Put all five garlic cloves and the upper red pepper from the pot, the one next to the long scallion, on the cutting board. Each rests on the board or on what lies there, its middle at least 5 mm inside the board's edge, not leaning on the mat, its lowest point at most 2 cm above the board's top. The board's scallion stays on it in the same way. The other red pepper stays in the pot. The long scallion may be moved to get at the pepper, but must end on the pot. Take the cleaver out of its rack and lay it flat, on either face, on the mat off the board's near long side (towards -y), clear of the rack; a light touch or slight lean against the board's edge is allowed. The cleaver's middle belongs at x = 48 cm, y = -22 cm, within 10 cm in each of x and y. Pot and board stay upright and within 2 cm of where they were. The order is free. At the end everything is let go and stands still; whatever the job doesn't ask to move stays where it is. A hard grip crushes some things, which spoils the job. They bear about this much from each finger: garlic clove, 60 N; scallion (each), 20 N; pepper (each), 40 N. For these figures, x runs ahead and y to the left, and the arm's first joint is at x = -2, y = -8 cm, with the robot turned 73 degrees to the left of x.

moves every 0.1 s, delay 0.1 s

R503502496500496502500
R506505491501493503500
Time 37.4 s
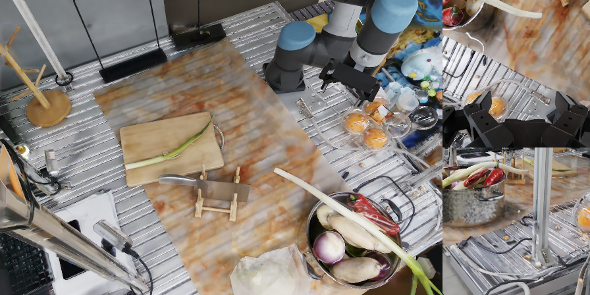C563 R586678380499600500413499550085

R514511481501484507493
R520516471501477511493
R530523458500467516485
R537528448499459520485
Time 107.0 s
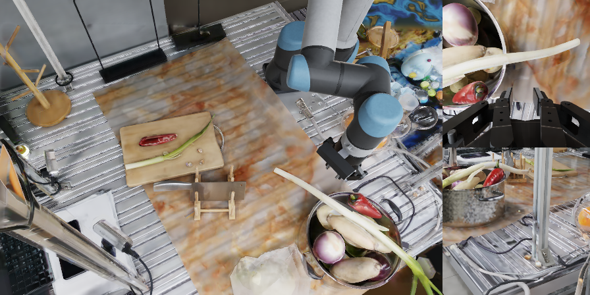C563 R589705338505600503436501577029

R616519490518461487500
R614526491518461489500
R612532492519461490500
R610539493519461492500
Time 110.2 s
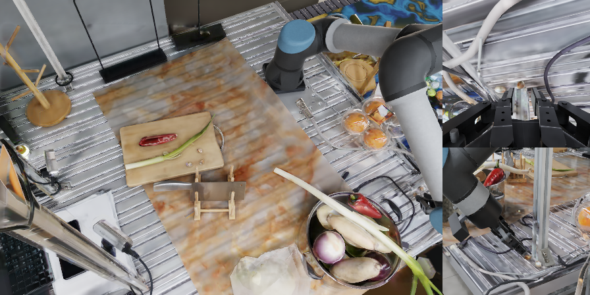C563 R676753338484579560403500475024

R497514513
R498508508
R499504505
R499500502
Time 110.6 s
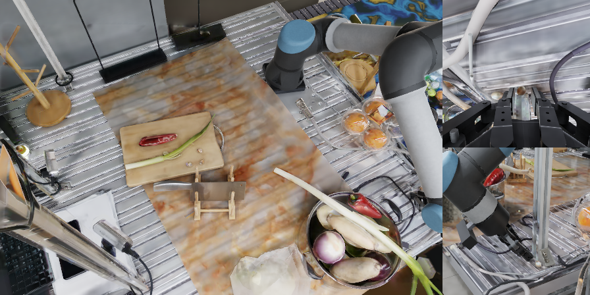C563 R675757342484579559403500475024

R498499500
R495499499
R493499498
R492499497
R490499496
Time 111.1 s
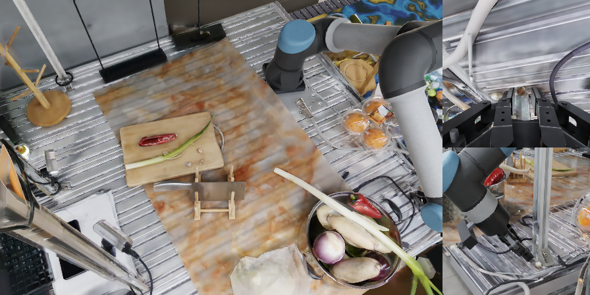C563 R675757342484579559403500475024

R490499496
R490499496
R492499496
R493499497
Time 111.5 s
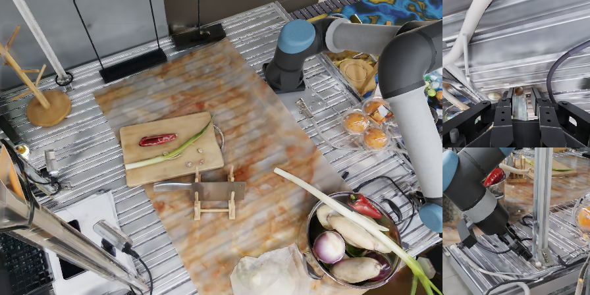C563 R674757341484579559403500474024

R494499497
R494499498
R495499498
R495499498
R495499498
R495499498
R495499498
R495499498
R495499498
R495499498
R495499498
R497499499500503500500
R499499500500505500500
R500499502500506500500
R501499503500507500500
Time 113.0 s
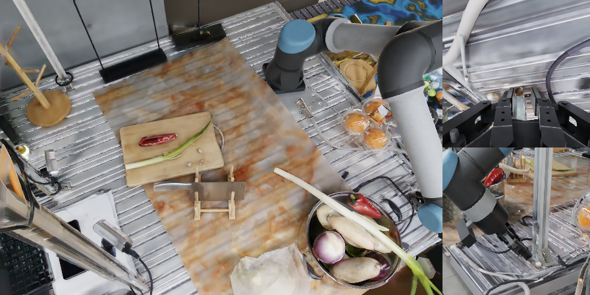C563 R674757341486579560403500476024

R501499503500506500500
R500500502501504500500
hold
hold
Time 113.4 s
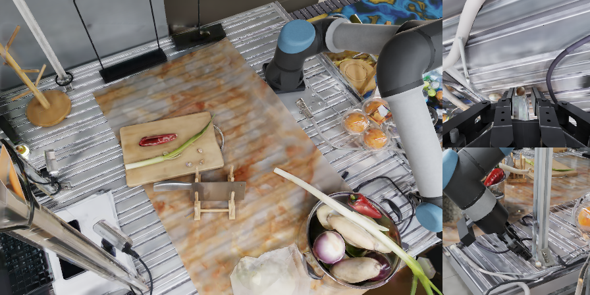C563 R674757341488579560402500480024

hold
hold
hold
hold
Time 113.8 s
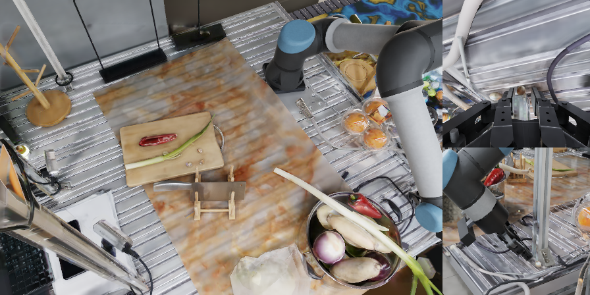C563 R674757342489579561402500481024

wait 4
R500500501
R500501501
hold
hold
R500501501499500500476
R500501501499500500476
R500501501500500500476
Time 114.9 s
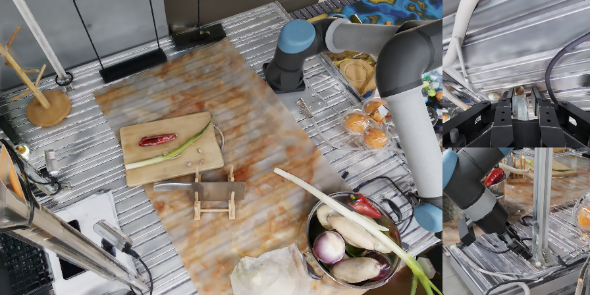C563 R674757342489579561402500481024

hold
R500498501500500500488
R500498501500500500488
R500498501500500500488
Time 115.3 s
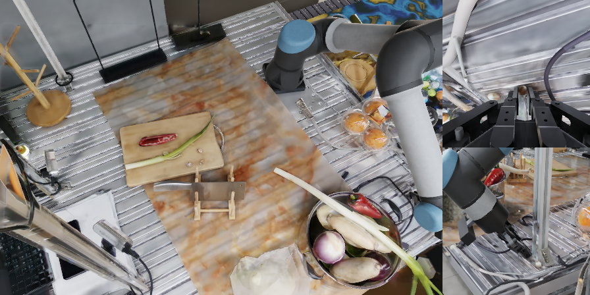C563 R673757342489579561402500481011

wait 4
R501493498
R501489496
R502484492
R503481488
R504479485
R503482487
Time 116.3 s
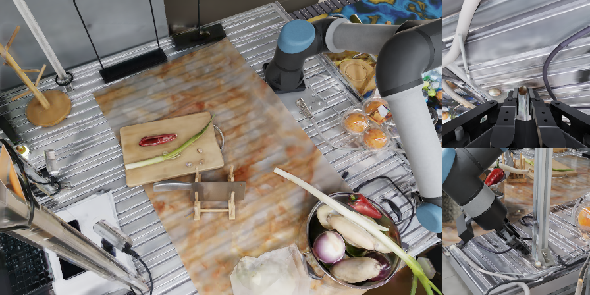C563 R674754341488578561402500481011

R503483486
R503484485
R503485486
R503488489
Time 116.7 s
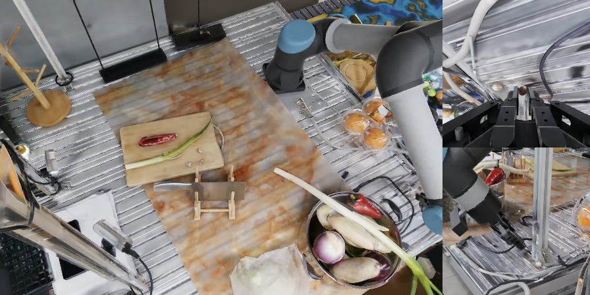C563 R674750338489579561402500481011

R502492492
R501495495
R501498497
R501499498
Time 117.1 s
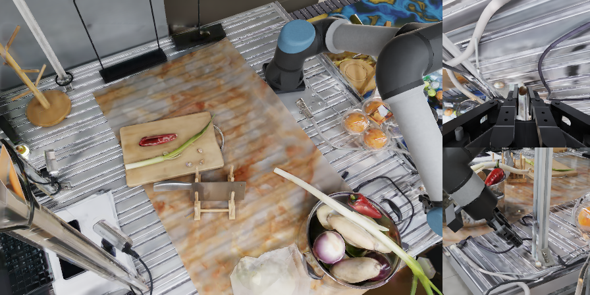C563 R675748336489579561402500481011

hold
hold
hold
hold
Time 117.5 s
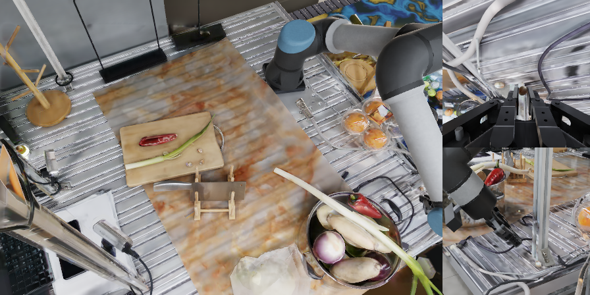C563 R675748335489579561402500481011

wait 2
R497494497
R495487494
R480474493
R467463493
R446451497
R430443501
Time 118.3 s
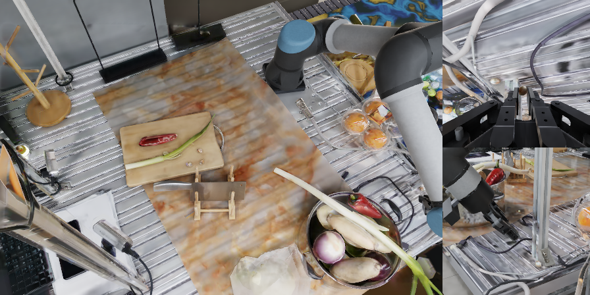C563 R670742334489579561402500481011

R416442508
R407444514
R401451522
R397458528
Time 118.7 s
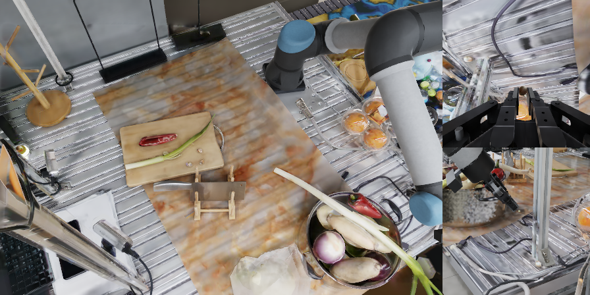C563 R652731335489578561402500481011

R395466534
R394473538
R394479542
R394484544
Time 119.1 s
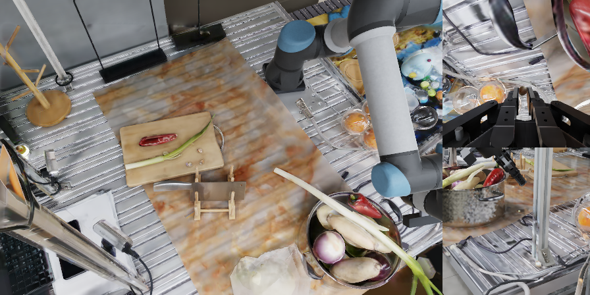C563 R624722344489578561402500481011

R395488547
R395492548
R396495550
R396497551
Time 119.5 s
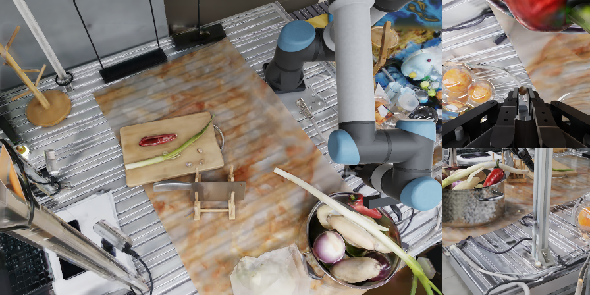C563 R602720354489579561402500481011

R397500552
R397502552
R397504552
R397506552
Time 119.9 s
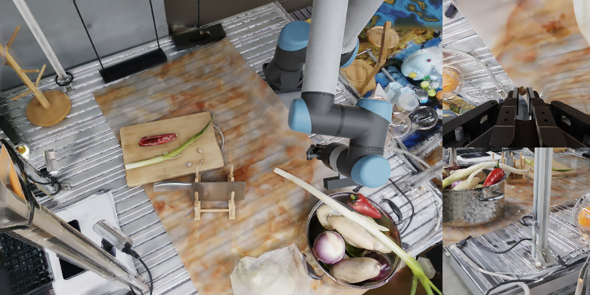C563 R578720366489579561402500481011

R397508551
R397510551
R397513550
R397515549
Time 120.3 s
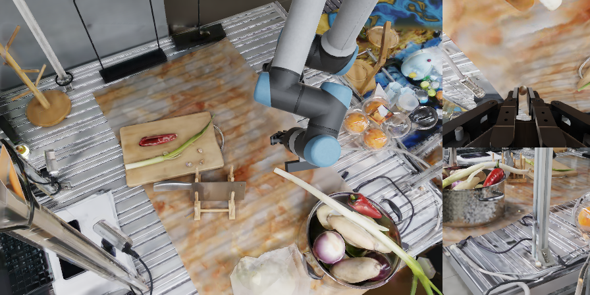C563 R553722379489579561402500481011

R398518548
R398521548
R399526546
R399530545
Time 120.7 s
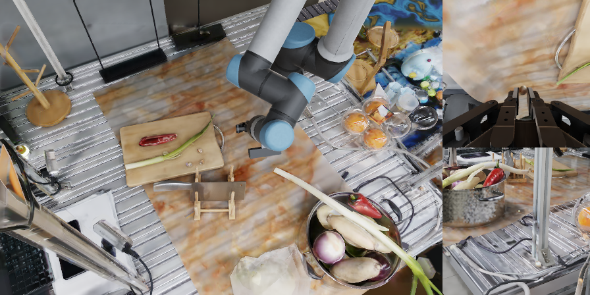C563 R528727390489579560402501481011

R400536543
R402540542
R410544539
R417547536
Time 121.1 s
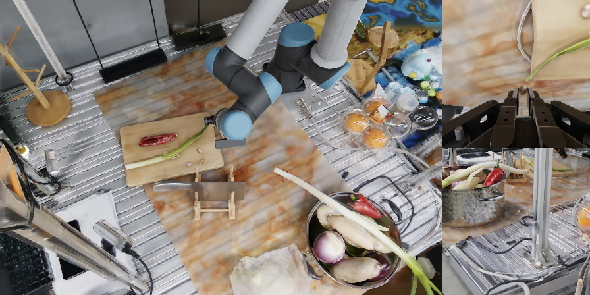C563 R504735401489579560402500481011

R435545529
R451542523
R468535515
R481529510
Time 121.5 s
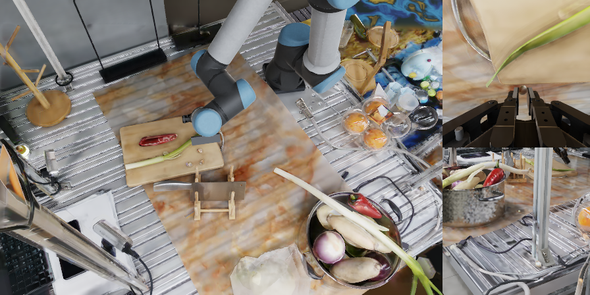C563 R487745408489579560402500481011

R490519506
R496512504
R499506503500500500517
R500503502500500500517
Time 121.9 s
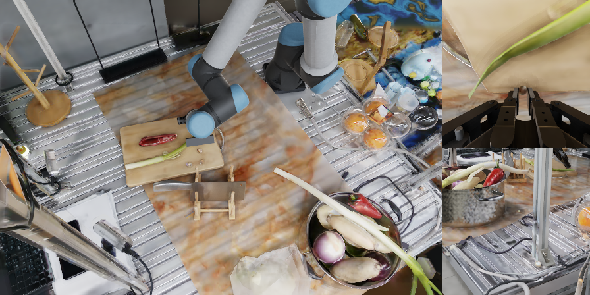C563 R483751410489579560402500481011

R501501501500500500517
R501501501500500500517
R501500501500500500511
hold
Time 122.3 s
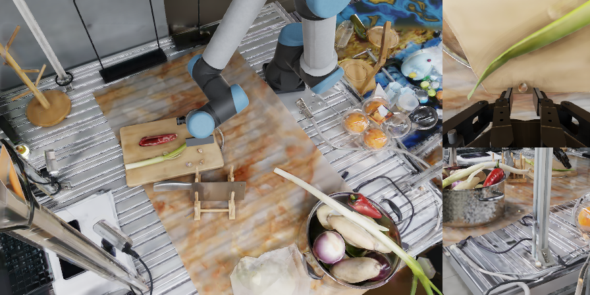C563 R483751410489579560402500481028

hold
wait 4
R501493496
R503487492
R514473486
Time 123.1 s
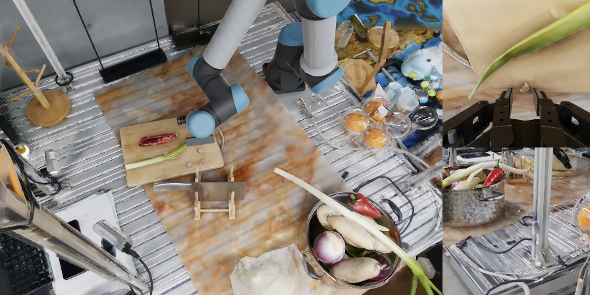C563 R484751410489579560402500481028

R524461480500501500500
R543448476500501499500
R558439474
R572437471499502498500
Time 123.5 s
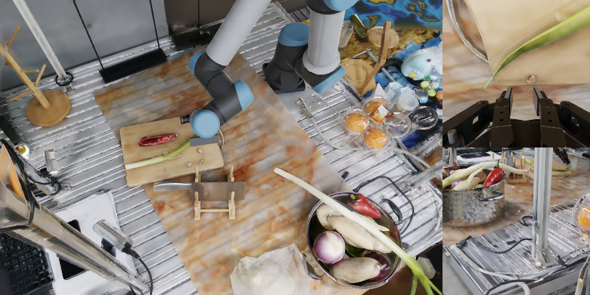C563 R489743407490579561402501482028

R582438468499504498500
R588444461498506498500
R592450456497508498500
R594456450496509499500
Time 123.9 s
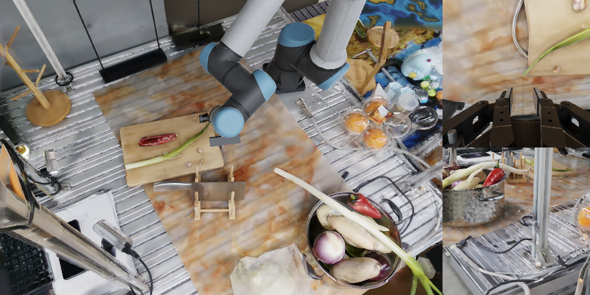C563 R507729398493579560401502485028

R594461445495510499500
R594465441495511500505
R594468439495512500505
R594471437494513500506
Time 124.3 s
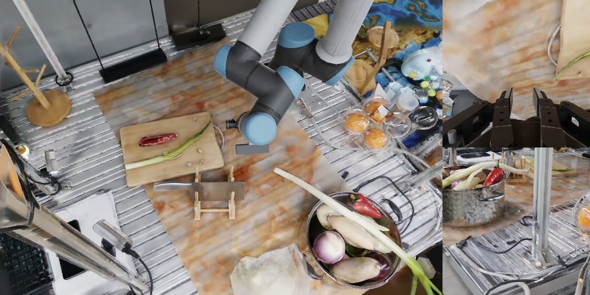C563 R529720385498582558400503493028

R594473435494513501506
R593476434494513501500
R593478433494513501500
R593480433495513501500
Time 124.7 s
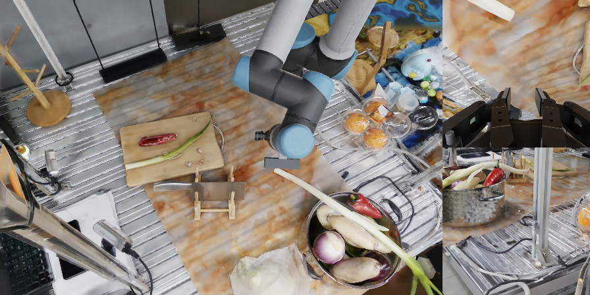C563 R550713369504584553400502504034

R594481434495513501500
R596484436495511501500
R598487438495510501500
R601491442496507501500
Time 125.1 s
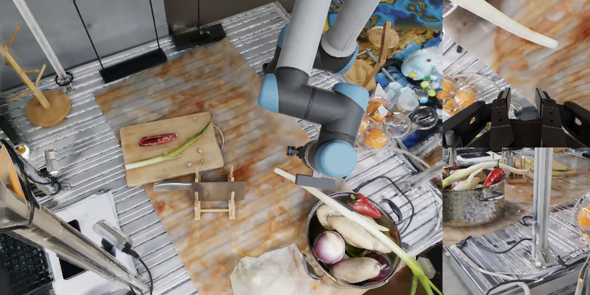C563 R574708351508587548401501515034

R603494446497506500500
R606499452498502500500
R608503457498500499500
R610508464499496498500
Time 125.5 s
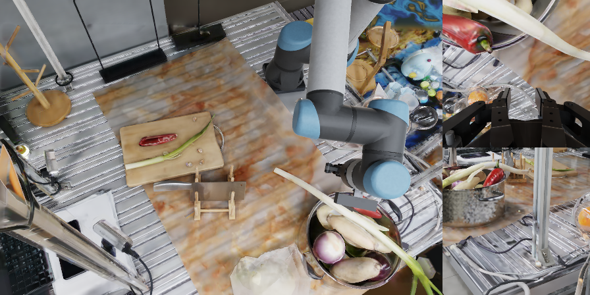C563 R594707339510588546402501519034

R612513470500493498500
R612520480502489497500
R612525488503485497500
R611532498504481496500
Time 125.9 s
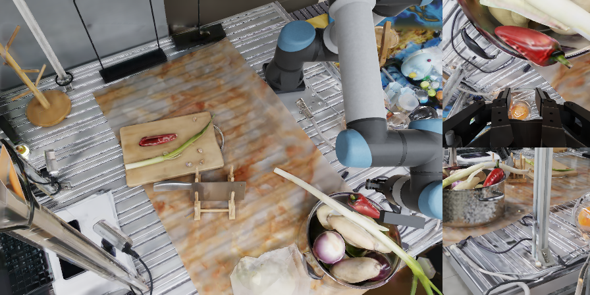C563 R623710329509588546401503513034

R609537506505478496500
R607542514506475496500
R605546520507472496500
R603549525508471496505
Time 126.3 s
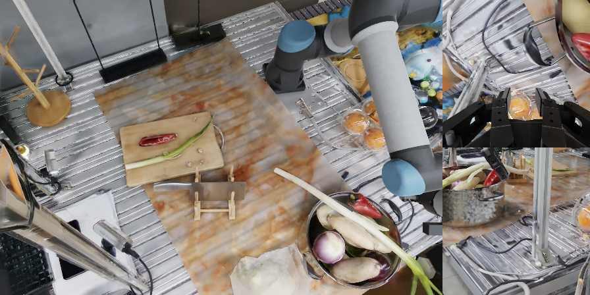C563 R646717330504587550400506497034

R602551527509471496505
R600553529509471497505
R598554531509472498505
R589553531508475498500
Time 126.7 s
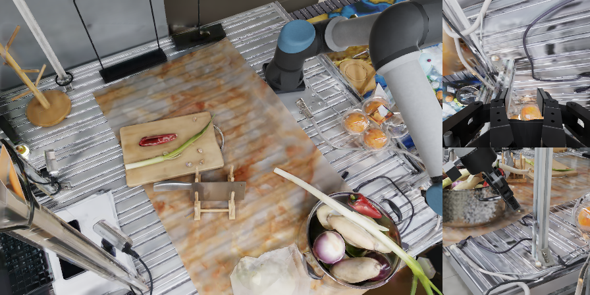C563 R670729334494583555404510474039

R581551530507479499500
R563544526505484499500
R549537522503489500500
R532526516502493500500
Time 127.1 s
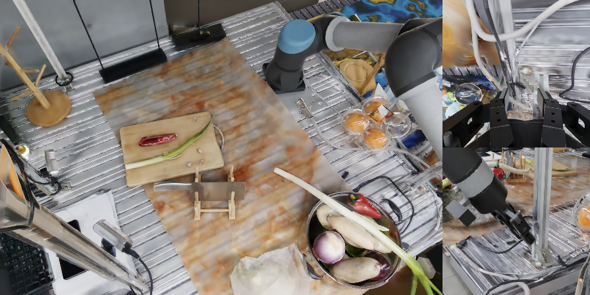C563 R689740340485580558410513458039

R520517511501496500500
R511510507
R507506505
R504504503
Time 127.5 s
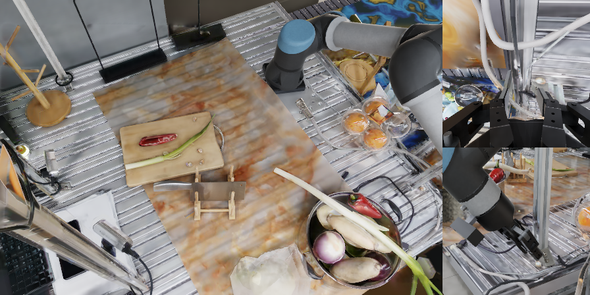C563 R694744343482580558412514454039

R503504502
R503503502
R502502501
hold
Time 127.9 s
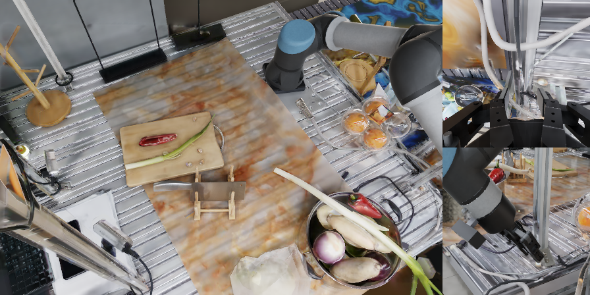C563 R695745343482580558412514454039

hold
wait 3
R498504504
R496509508
R494518515
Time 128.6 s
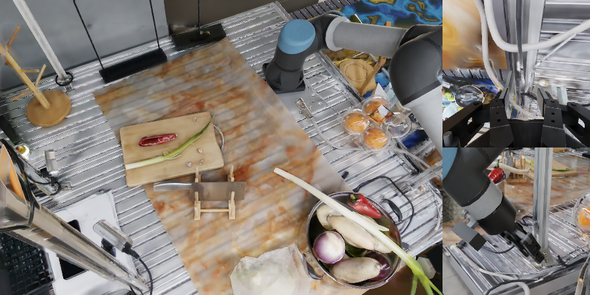C563 R696746344482580558412514454039

R492524521
R492524522
R493522521
R494518517
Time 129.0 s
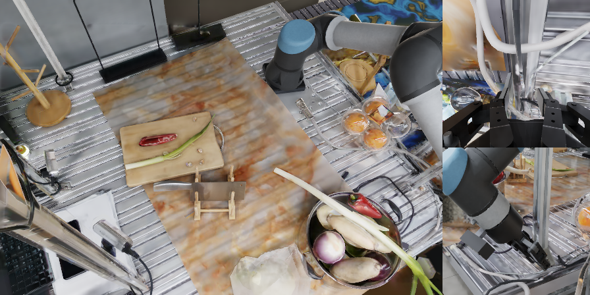C563 R694752348482579558412514454039

R496514512
R497508508
R498504505
R497500502
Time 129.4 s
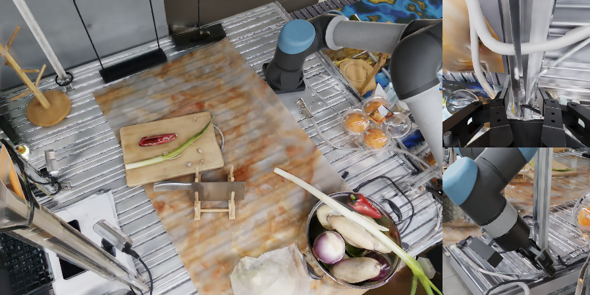C563 R693757351482579558412514454039

R496499500
R493499498
R491499497
R488498495
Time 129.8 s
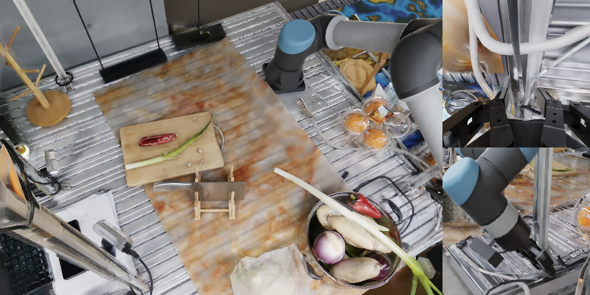C563 R693757351482580558413514454039

R487497494
R487497493
R487496493
R489497494
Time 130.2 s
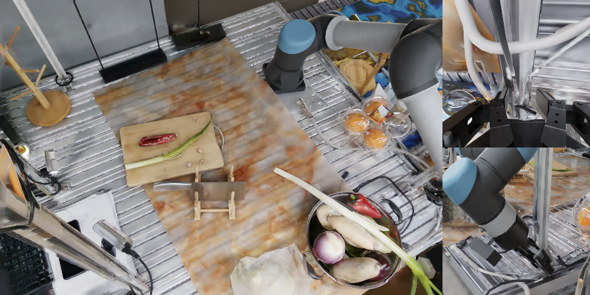C563 R690757350482579558413514454039

R491496495
R493496496
R495496497
R496496497
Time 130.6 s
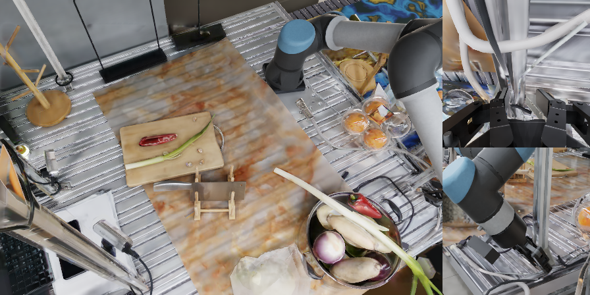C563 R689757349482579558413514454039

R496497497
R497497498
R498498498
R499498499
